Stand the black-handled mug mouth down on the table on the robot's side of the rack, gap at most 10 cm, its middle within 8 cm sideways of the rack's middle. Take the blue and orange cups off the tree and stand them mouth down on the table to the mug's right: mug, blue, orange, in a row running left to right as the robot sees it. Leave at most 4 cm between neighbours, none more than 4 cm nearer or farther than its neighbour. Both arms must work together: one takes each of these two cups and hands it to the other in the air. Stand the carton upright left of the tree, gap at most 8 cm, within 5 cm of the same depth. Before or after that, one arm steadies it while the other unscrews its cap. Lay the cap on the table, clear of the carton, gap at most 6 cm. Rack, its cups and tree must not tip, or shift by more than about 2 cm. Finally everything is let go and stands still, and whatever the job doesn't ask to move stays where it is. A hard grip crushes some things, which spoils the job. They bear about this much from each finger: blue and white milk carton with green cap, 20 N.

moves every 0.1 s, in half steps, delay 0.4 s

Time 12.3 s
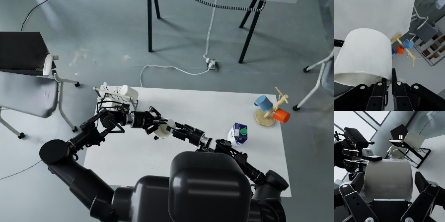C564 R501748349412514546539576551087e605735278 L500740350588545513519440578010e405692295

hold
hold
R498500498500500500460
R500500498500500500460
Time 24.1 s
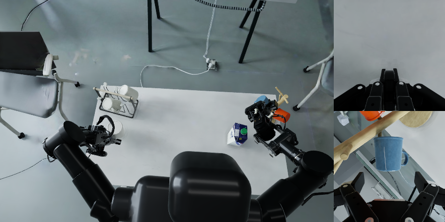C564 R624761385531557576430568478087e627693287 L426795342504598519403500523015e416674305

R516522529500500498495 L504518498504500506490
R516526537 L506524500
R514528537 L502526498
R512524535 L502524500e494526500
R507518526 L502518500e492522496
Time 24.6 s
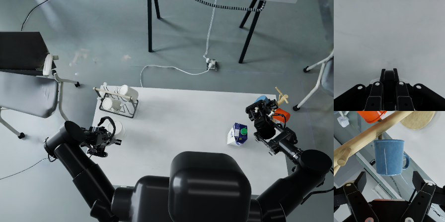C564 R626764388531558576430568477081e625695290 L426796342501598522403496523015e416676306

R507512520 L498514496
R503506512 L496508496
R500502504
hold
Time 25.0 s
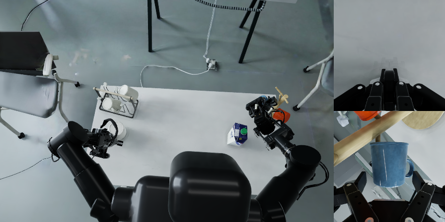C564 R629769394531558575430568477081e621698294 L427800342501598522403496523015e417679307

hold
hold
hold
R498498502500500502460 L500500502502500502535
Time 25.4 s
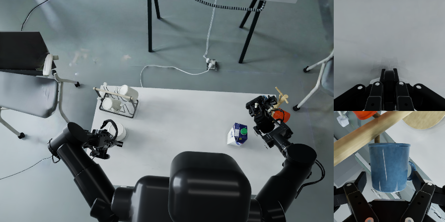C564 R630770395532558575430568477081e620699295 L426802342501598521403496523015e416680307

R498498502500500502460 L500500500502500502535
R500498502500500500460 L502500496498500500529
R502500500500500500460 L500500498498500500510
R502500500500500500460
R500500500500500500460
hold
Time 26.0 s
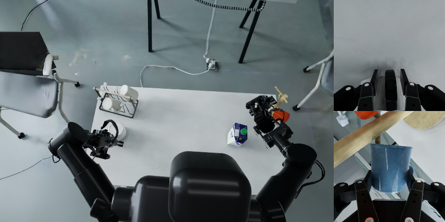C564 R629770396531558576430568477060e620699295 L426802342501598522403496523048e416680307

hold
R498490502 L500482496
R496480502 L499462490
R479470515 L497444488
R463466526 L497436488
R450464533 L513422489503502490500
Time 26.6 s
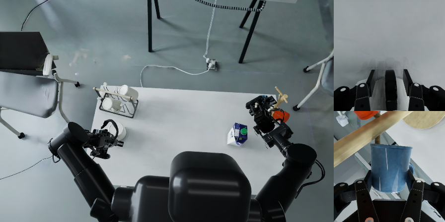C564 R629769396531558575430568477060e619698296 L427801341501598522403495523049e415678306

R454464532 L530412490507504482500e448454423
R444460531500490502490 L570424502509506474500e461474440
R433456530498480502490 L607442514510506469500
R414472497496468500490 L625458515509506472500
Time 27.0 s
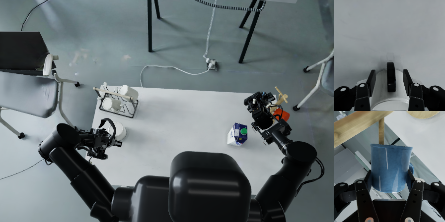C564 R624763399531558575430568477060e618696298 L427788338503598521403498524049e411671300

R398488465496458500490 L627466515507506476500
R397508439494456502490 L629472515505508478500
R404512433494462502490 L629474515505510480500
R406518427494464502490 L627474513505508480500e524522535
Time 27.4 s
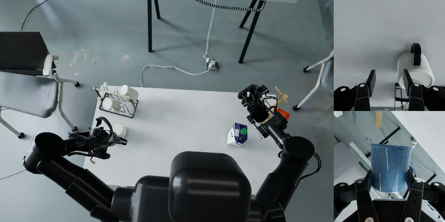C564 R613757404523559578432567470060e616693300 L443777339520594526405512528049e407666293

R406520423494464502490 L629474511505508480500e522530533
R408520423494464502490 L627472507505506478500
R404520423494462502490 L627470507505508478500
R404518425494462502490 L627466507505508478500
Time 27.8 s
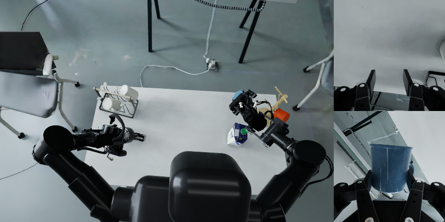C564 R590758391497562579445565447060e622689295 L472769344538588530410527534049e413667300

R404516427494462502490 L627464509505508478500e534540534
R408512435494462502490 L623466510505508478500e532552532
R411508441494464502490 L617472508503506478500
R421506448496468502490e481480521 L605480509503506480500
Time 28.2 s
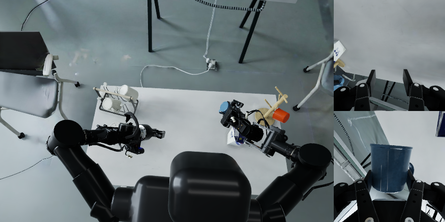C564 R570762376476564573460562432060e624687293 L498762346553579531417540539049e420672307

R429506454496472502490e477478525 L595486507505508480500e533558520
R444504465498478500490 L575498508505506482500e521568513
R450502471498480500490 L558510507501504484500
R465502478498486500490 L538514506499504488500
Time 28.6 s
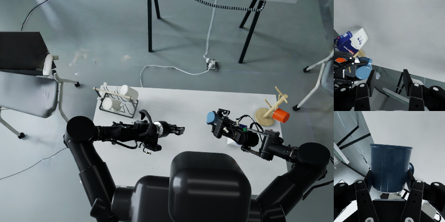C564 R553764364458566562478559422060e623686294 L522755349566569532426551544049e427680313

R475500485498490500490 L526514507501502490500
R485500491e489484511 L512510503e502532498
R494500496e490484509 L504506498e496522496
L500504500
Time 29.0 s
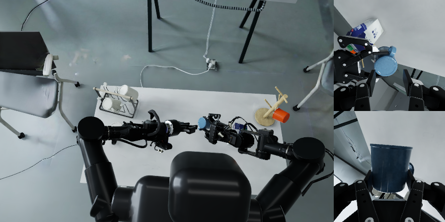C564 R545764358451567556487558419060e620684297 L533755351574560531433557548049e431688316

hold
hold
hold
hold
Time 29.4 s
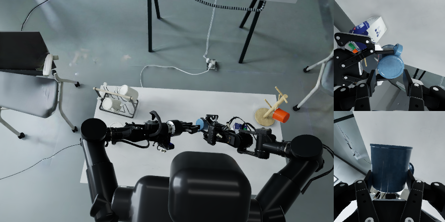C564 R543765357449568554490557418060e618682299 L536756351576558531435558549049e433693316

hold
L508506506496504500530
L517512511494508498530
L527518517496506496520
L533526516498502498505e530538504
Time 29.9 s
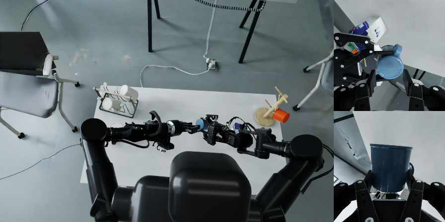C564 R542765357449568554490557419060e618682299 L536757351576558531435559549049e433693316

L535528510e532540502
L532526508
L524520505
L520512503
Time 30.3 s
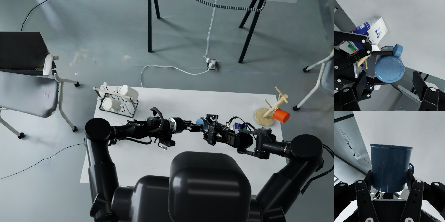C564 R542765357449568553490557418060e618682299 L540760355577558526438560550079e437696317

L510508501
L504504500
hold
hold
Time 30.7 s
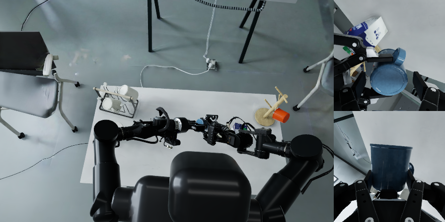C564 R542765357449568553490557418060e618682299 L546764356578557526438561550079e442701318

L500500498500500500460
L500500498500500500460
L500500500500500500460
L500500500502500500460
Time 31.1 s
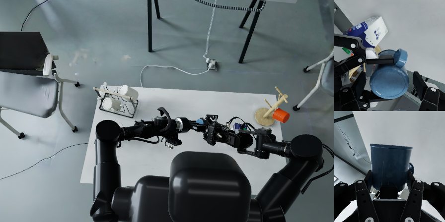C564 R542765357449568553490557418060e618682299 L546764356578557526438561550079e443701318

L500500500502500500460
L500500500500500500460
hold
hold
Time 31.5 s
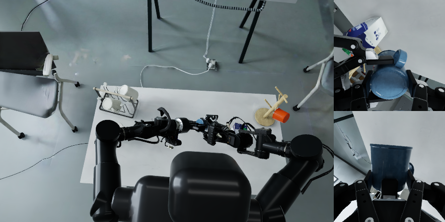C564 R542765357449568554490557419060e618682299 L546764356578557526438561550059e443701318

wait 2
R500498500500500500520
R500498500500500500520
R500500500500500500517
hold
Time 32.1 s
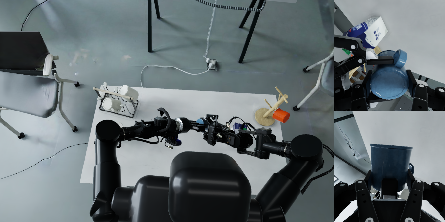C564 R542765357449568553490557418060e618682299 L546764356578557526438561550059e443701318

hold
hold
hold
R508492496 L493500510512504505490
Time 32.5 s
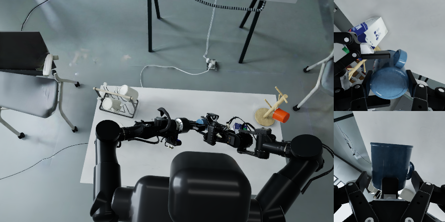C564 R542764357449568553490557418078e618682298 L546764356578557526438561550059e443701318

R513486489 L485502523523508511490
R519474481 L476500537539516518490
R525468475 L468500548553520525490
R533462480508508494500e515460477 L466498548559524527490
R537462488515518485500e507462484 L470496540559528527490
R551462511519524479500 L470496534558530527490
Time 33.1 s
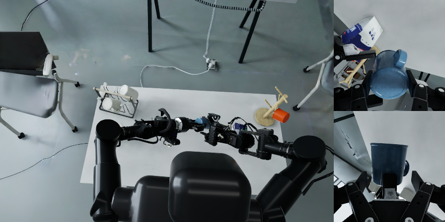C564 R544762354449568553490557418078e620679296 L543765360575559530438547563059e443699318

R562460535521528477500 L472496530558532527490
R571462550519530479500 L469496524555534525490e490488499
R569468552515528481500 L469498518553536525490e488490499
R577474550513526483500 L463502512551538525490
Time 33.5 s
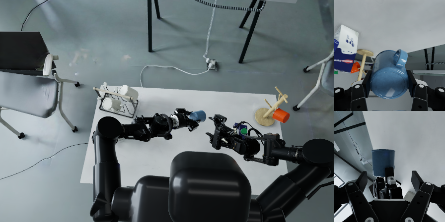C564 R553754353462566564487565425078e623674293 L537765368570558542448502585059e444694319

R581478546511526485500 L460502508552542527490
R592484535507528486500 L454500504549544525490
R594486527505528488500 L452500501547544526490
R597494511503528490500 L442504495546546528490
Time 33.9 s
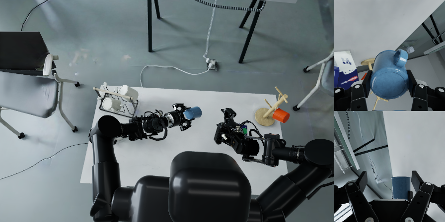C564 R568748364486562577482575437078e623673292 L531765371572553544477459588059e442690319

R598500497499526490500 L437506491544548530490
R599508481496524492500 L427508490540548530490
R599512473494524492500 L423508486538550530490
R594518465492520494500 L415510484534552532490
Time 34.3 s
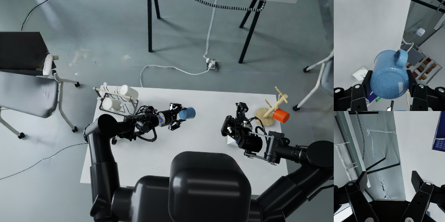C564 R584746369505559580478579443078e624672290 L523765371576553539510432572059e440686319

R590520461492518494500 L409512481532552532490
R592524461490516497500 L403512481530552534490e469482488
R590526463488514497500 L397516479528552537490e469482486
R593528473488512495500 L395514482526550537490
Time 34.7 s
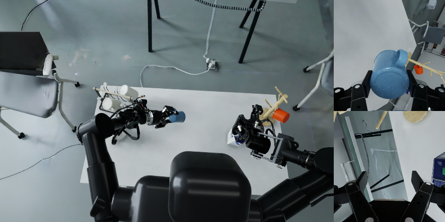C564 R606748364522561576472579445078e628672283 L507768366575562523553422534059e436681317

R591528481488510495500 L393518478522552539490
R588530495488508493500 L397522477518552541490
R585530508490506493500 L399524479516552543490e488488493
R569530520492504492500 L409526483514550543490e494490494
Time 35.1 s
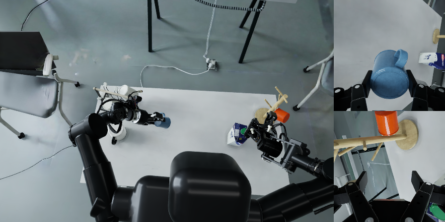C564 R624753357531566568469575441078e632671277 L487772360563577509578438492059e432677315

R561530525491502490500 L419526486514546541490
R544528530493498490500 L439528487510542542490
R538526528496498492500 L457528490508538538490
R527522523496498494500e478504539 L476524493506532532490
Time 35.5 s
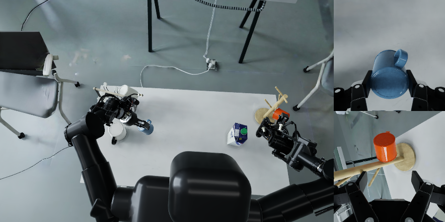C564 R641760358537570561470572437078e631671278 L465778355537593500582467454059e432674315

R523520519496500492500e476502539 L484522495503526526490
R513510519498498492500 L494516496503518520490e518508507
R507510514 L498514496501514516490e512508505
R504508504 L502510496498506506490
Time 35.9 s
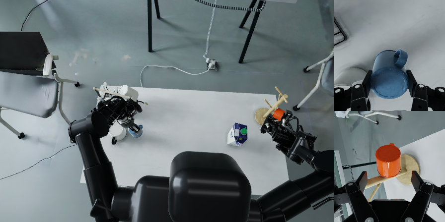C564 R648765363540570559474570434078e628674284 L455784354511599500572492431059e436672316

R502504500 L500504498
hold
hold
hold
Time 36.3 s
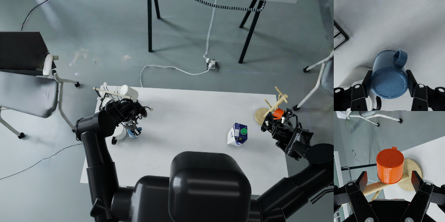C564 R650767366542569559477571433078e626674288 L454786353500600500565500424059e440673317

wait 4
R504510508 L500508498498500502490
R509520518 L500514498496500504490
R515528523 L502522498496502504490
R518532529 L500526500
R519532527 L500528500
R517530527 L500526502
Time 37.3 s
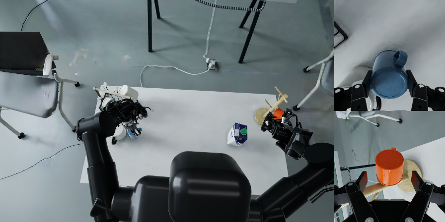C564 R651768367542569558477570433078e625676290 L454787353499600499566500424059e440674317

R515522519 L502520500
R511516515 L502516500
R504508508 L502508502
R500502504 L502504502
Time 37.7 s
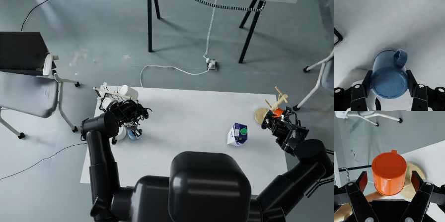C564 R655775373542570558477570433078e622682295 L454792353498600498565500424059e442679319

hold
hold
R498500500500500500460 L502502500500500500522
R498500500500500500460 L502502500500500500522
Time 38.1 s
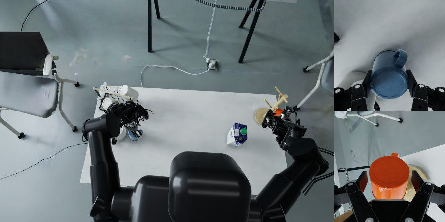C564 R657777375542569558477570433078e620686296 L454794353498600498565500424059e443681319

R498500500500500500460 L502500500498500500519
R498500500500500500460 L500500502500500500505
R498500500500500500460
R498500500500500500460
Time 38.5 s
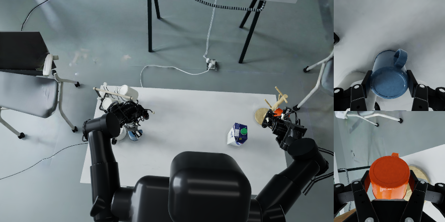C564 R657777375542569558477570433065e620686296 L454794353497600498565500424067e443681319

hold
R504490496 L500488500
R508478492 L500476500
R525468475 L500460504
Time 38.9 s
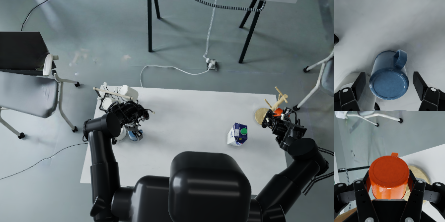C564 R657777375542569558477570433063e621686296 L454794353497600498565500424079e443681319

R536466460 L500450504
R544466452 L500446506508504500500
R542464454 L502446506514506499500
R528464456505512516490 L518450503526514495500
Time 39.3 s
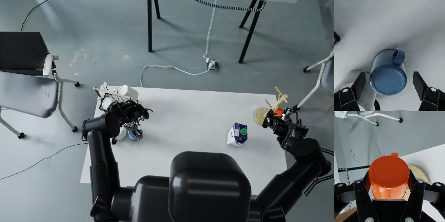C564 R657775373542570558477570433063e622683295 L454791353498600497565500424079e442678319

R512464455510524534490e521458451 L534454500536520490500
R468454464512532545490e521456443 L552458491538524490500
R434450465513538549490 L564462491538526490500
R399446479515538547490 L579468488536532490500
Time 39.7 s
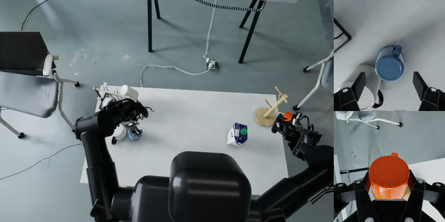C564 R664768363541571557472569434063e628675285 L455781354498600508561507421079e439668315

R387448484512536541490 L587472485536534492500
R378450496512534537490 L595474485536536492500
R380452500512532533490 L597478481532536492500e517514513
R378456510510532530490 L595480481530536494500e523520517
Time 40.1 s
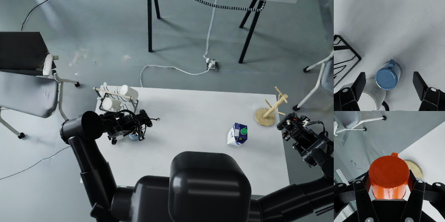C564 R653759355531578554434558453063e632669275 L467774353509593534546527415079e434661311

R379460516508534530490 L595484481528536495500
R375466527506536532490 L591484479524538495500
R376468533506538532490 L587482479522536495500
R376480537504540536490 L575478484520532495500
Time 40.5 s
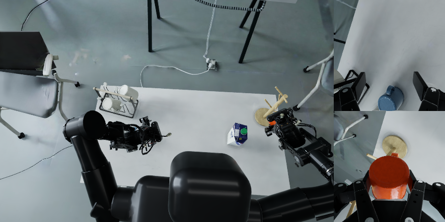C564 R628750355524582553411541478063e631666273 L486768351525581553526547416079e438662313

R384488540500544538490 L567478482518530495500
R392504536496546542490 L553476487516524493500e498516506
R393516530494544546490 L546476490513518489500e484520505
R392532512489540551490 L528492505507504488500
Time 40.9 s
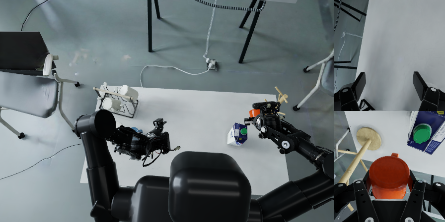C564 R605746359517586549402519502063e625662283 L501764349539572557510559420079e443664315

R390538502487538553490e468514536 L521508513501494490500
R387542492485536555490e472516532 L515512513502494494500
R391544486485532551490 L512510507500498496500e484536507
R393546478485528551490 L504506504
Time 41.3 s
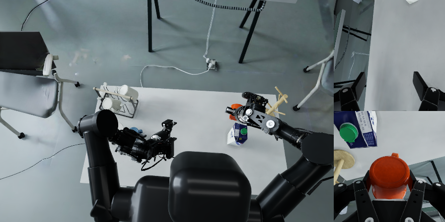C564 R581748364502591541407487534063e613658295 L512760347552563558502567426079e444667316

R392544474485526549490 L500502504
R406538471484520541490
R414534472486516537490 Le476522499
R431528478489514529490 Le472526497
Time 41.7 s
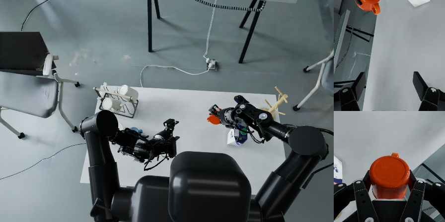C564 R554757361471590533434456560063e609665302 L515761349553560560507567426079e442673318

R443524477489510523490
R457516484493506518490
R467512490495506514490
R486508497496504506490 Le478522497
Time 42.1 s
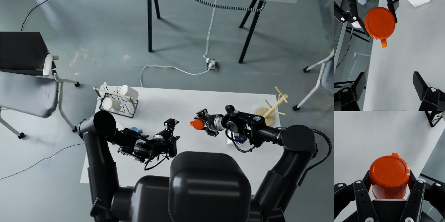C564 R536764356452582530456447572063e608674305 L515762349553560560507567426079e440675318

R496504500 Le478522497
R502500504
hold
R504500504
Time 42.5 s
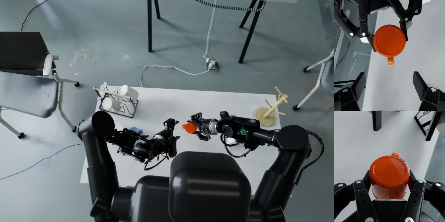C564 R529766353445578528463447576063e608679306 L515761349553560560506568427079e439676317

R504500504
hold
hold
hold
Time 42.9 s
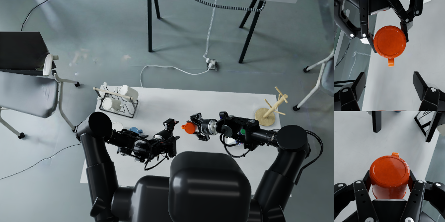C564 R529766353445578528463447576063e607679307 L515762349553560560507567426079e437678317

hold
L506510504494498496462
L511518509490496495462
L519526517490496495473
